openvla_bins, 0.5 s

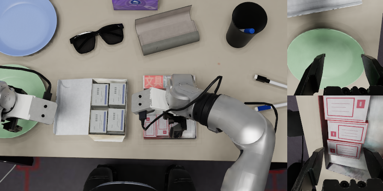R 75 69 889, 1 48 88, -1 -88 48, 61. L -278 44 841, 0 25 97, -19 95 -25, 57. Camera 905, 0 -24 -97

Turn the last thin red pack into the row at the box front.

128 119 112 129 127 125 204 128 128 128 128 128 128 176
